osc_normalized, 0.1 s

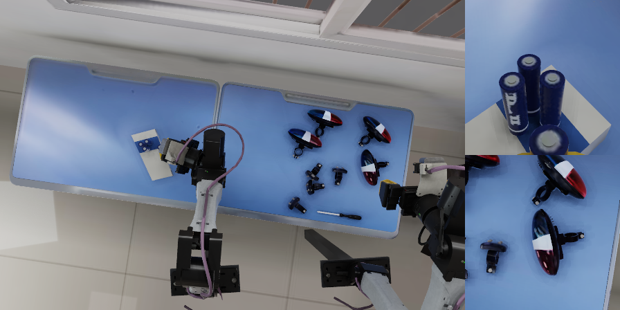R 279 -276 305, 48 -2 -87, -2 -100 1, 94. L 406 324 70, 35 86 -38, 93 -37 3, 13. Camera 333 132 1217, 4 -1 -100, -5 -100 0

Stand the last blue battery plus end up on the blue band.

[0.000, 0.000, 0.000, 0.000, 0.000, 0.000, -1.00, 0.000, 0.000, 0.000, 0.000, 0.000, 0.000, 1.00]
